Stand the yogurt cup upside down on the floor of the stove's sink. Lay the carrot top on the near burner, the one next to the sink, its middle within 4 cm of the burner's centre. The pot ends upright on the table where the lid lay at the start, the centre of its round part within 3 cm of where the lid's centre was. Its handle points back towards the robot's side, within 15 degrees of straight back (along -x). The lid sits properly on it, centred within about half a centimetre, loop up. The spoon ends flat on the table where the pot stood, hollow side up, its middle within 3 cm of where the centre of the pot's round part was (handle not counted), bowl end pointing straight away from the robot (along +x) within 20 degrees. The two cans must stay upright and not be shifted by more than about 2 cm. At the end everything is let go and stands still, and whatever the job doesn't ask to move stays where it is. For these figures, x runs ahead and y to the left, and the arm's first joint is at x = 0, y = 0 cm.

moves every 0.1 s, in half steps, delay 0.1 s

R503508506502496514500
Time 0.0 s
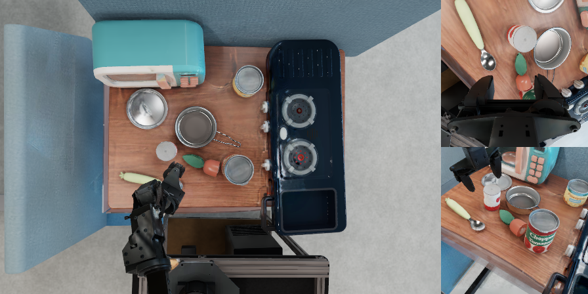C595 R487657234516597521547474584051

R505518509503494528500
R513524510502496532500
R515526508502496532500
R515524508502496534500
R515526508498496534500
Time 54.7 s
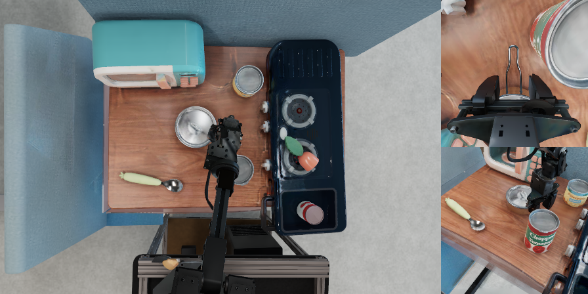C595 R517681256500600501462501407037

R500516498
R500518498496500500500
R498520496
R499520494
R498512498
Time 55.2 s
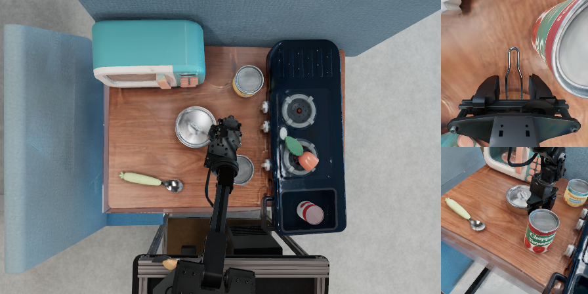C595 R517684256500600501462501407037

R498508498
R498506496
R500506498
R498506498
R498506498
R498506498
R498506498
R500506498
R498506496
R498506496
R500506498
R498506498
R500508498498500500463
R498510498498500500463
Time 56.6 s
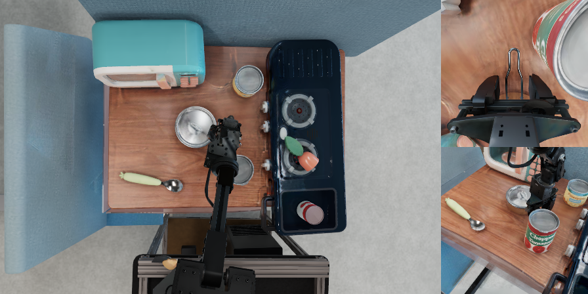C595 R517684256500600501462501407024

R498510498498500500476
R498510498498500500479
R491484495496500500479
R485458492496500498479
R459464485
R437472489504500498490
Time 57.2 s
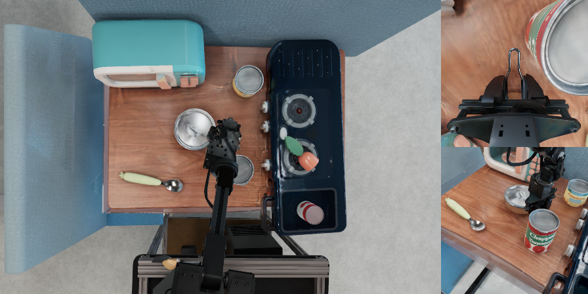C595 R516682254500600498461498408022

R421484487504496498490
R449490490
R450492496502506498490
R438494497502516498490
R454494499502508498490
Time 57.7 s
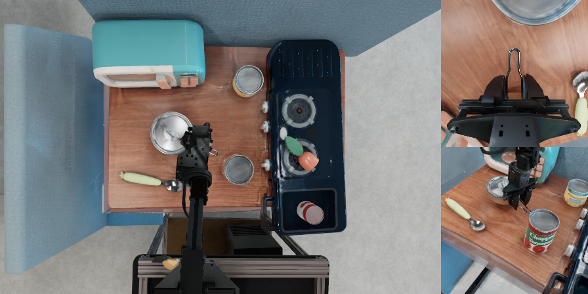C595 R500679251500600499455499411022

R464494498502514498490
R472496497502532498490
R468496498502536496490
R462496498502534498490
R462496500502534498490
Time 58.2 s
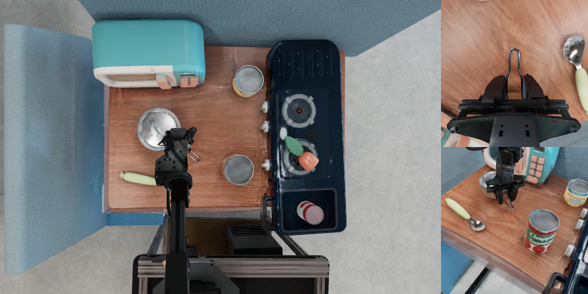C595 R493679250501600499436500423022

R464496502500536498490
R465496504500536498490
R463498506500536496490
R463500510500536496490
R463502510500536498490
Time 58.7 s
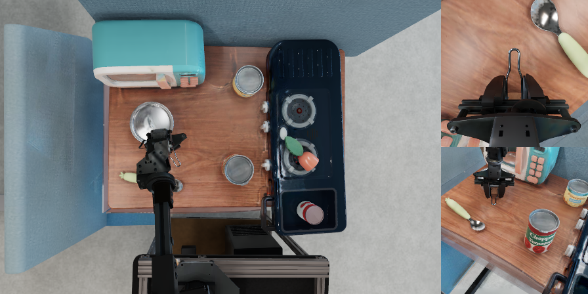C595 R485679249501600499414501450022

R463502510500536498490
R462502512500536496490
R460504514502534496490
R462506514502534496490
R477502509500520498490
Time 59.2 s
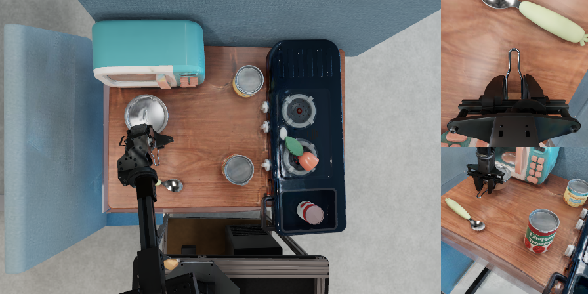C595 R476680251502600499402502482022

R483506510500508498490
R485512510502508498490
R483512510502508500490
R485510510502506498490
R487504511504506500490
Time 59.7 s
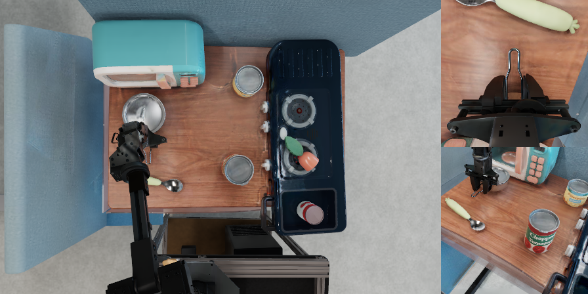C595 R473683252503600497400502493022

R491508507
R493512507
R495514508
R495510506
R496506504
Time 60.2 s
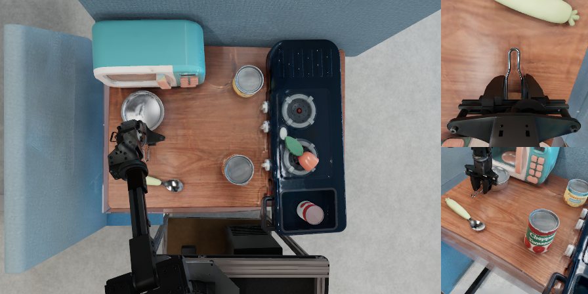C595 R472684253502600499400502493022

R496504502
R498506502
R496504502
R498504502
R498504502
R496504502
R496504502
R498504502
R496504502
R496504502
R498504502
R496504502
R496504502500500498517
R498502502500500498517
R496500502502500500515
R496500502
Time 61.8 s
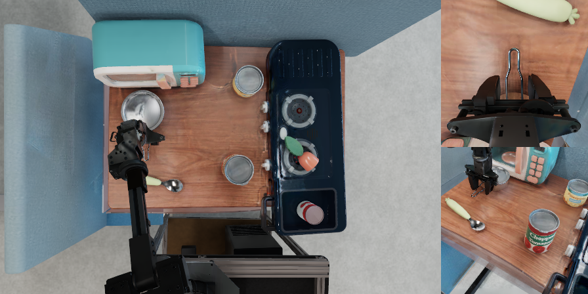C595 R472684253502600499400502494036

R496480500500496498500
R496462500498492498500
R496462496498478500500
R494468495502464500500
R491478487502462500500
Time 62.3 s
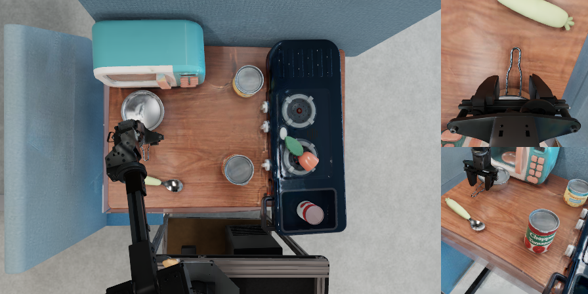C595 R472679253502600499401502484038

R490484481500460500500
R491490477500460500500
R490494479500460500500
R488494479500460500500
R487496476500460500500
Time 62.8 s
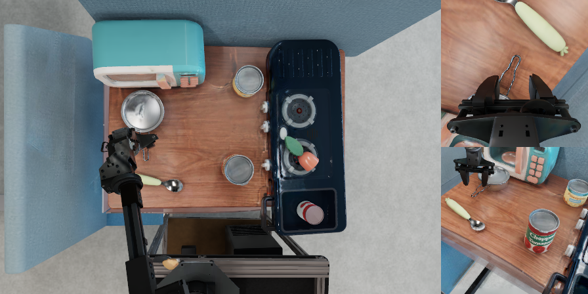C595 R470676249501600500413501451038

R487498474500460500500
R489498477500460500500
R489500475500460500500
R489502475500460500500
R489502475500460500500
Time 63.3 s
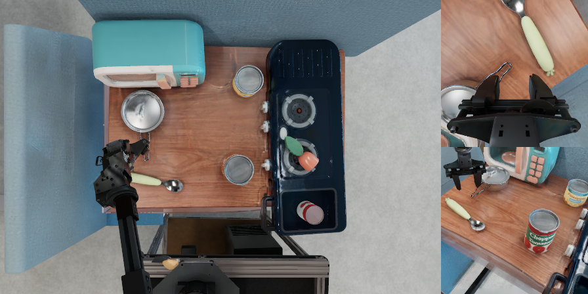C595 R468676243501600500438501422038

R489502475500460500500
R491502477500462500500
R492502481500468500500
R492500485500474500500
R494500485500476500500
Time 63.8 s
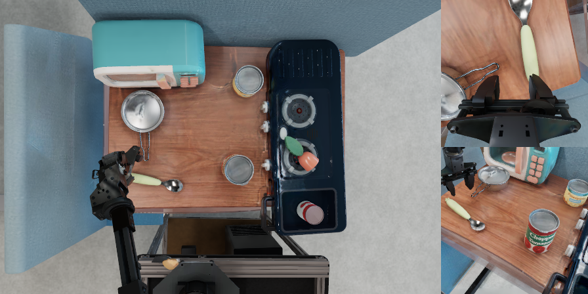C595 R466677239500600500461500408038

R492502485500474500500
R492502483500474500500
R493500487500482498500
R497500494500492498500
hold
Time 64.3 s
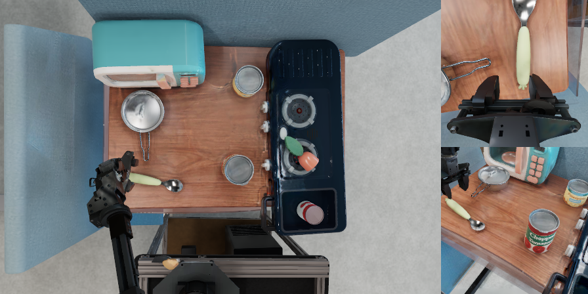C595 R465677236500600500478500403038

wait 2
R517506490500500500500
R532514481
R539522478
R536522482
R530520483
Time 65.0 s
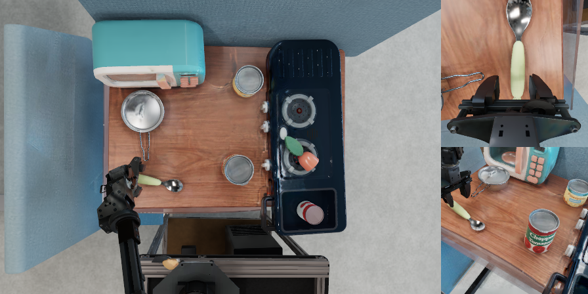C595 R469680233501600500480500402038

R524516487
R517516490498502500500
R511516495
R509516495
R509514495
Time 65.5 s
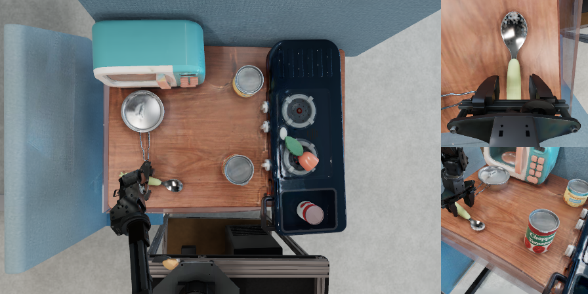C595 R473683231500600501480501402038

R507518495
R504520496
R504520496
R502514498
R504508498
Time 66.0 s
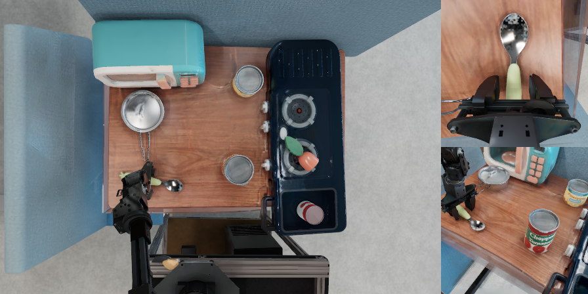C595 R474686231500600501480501402038

R504506496
R502504498
R502504498
R502504498
R502504498
R502504498
R502504498
R502504498
R502504498
R502504498
R502504498
R502506498498502500462
R502504500498502500462
R502502500498502500476
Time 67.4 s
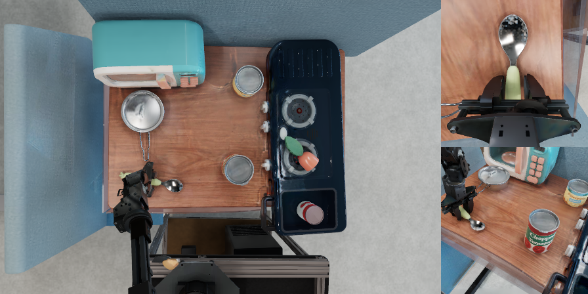C595 R474687230501600501480501402022

R500502500498502500481
R500478504500498502481
R499454508500494502481
R504452517502480502490
R507454529506466505490
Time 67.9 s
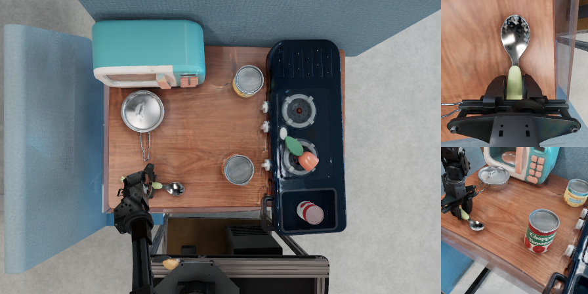C595 R475684229502600497485498401020

R514470534504462502490
R520478534502464502490
R522484537502464502490
R522490535502464502490
R522490537502464504490
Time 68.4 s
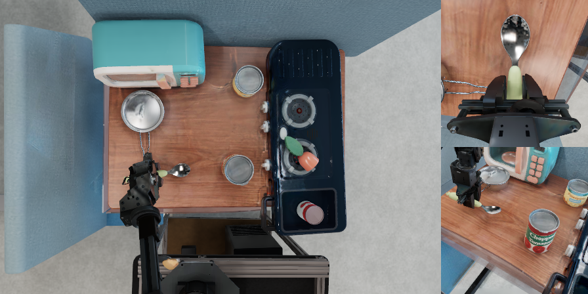C595 R479678237501600499521499402020

R524494535500464502490
R524496537500464502490
R524496537502464504490
R524498537502464504490
R524498537502464502490
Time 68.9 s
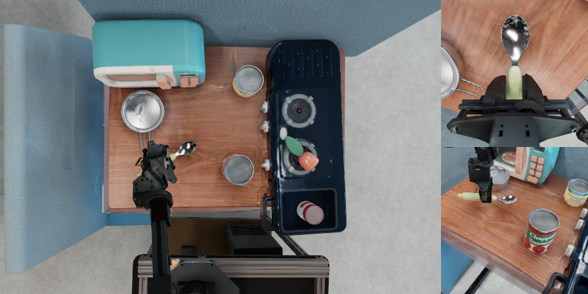C595 R485677245500600499558500418020

R522498537502464502490
R522498535500464502490
R524500535500464502490
R524502535502464504490
R522506535502464504490
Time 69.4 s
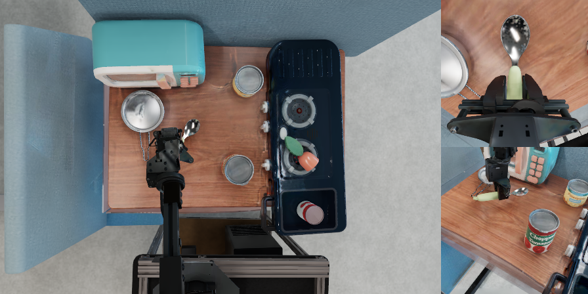C595 R490678252499600499581500441020

R524506535500464502490
R523512533500464502490
R521516530502464502490
R512510519500480502490
R506512515502490502490
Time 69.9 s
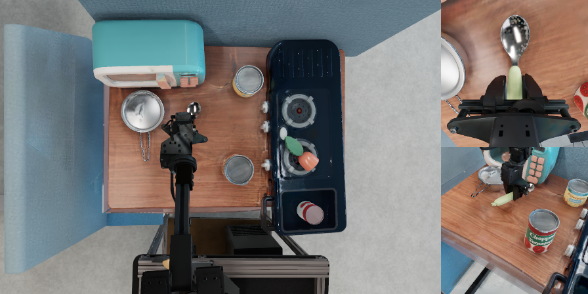C595 R495681259499600498596501471020

R504514515504490502490
R504516515504492502490
R503514512504494500490
R501508510
R501508508
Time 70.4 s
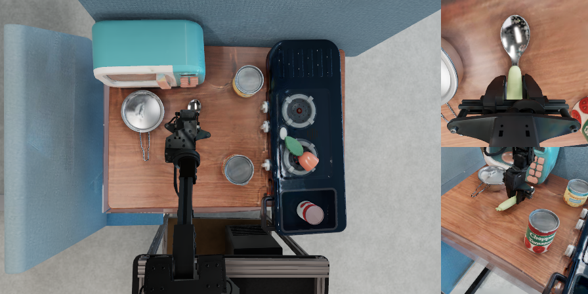C595 R496684261498600499597501478020

R501508508
R499512506
R499508506
R499504506
R499500506
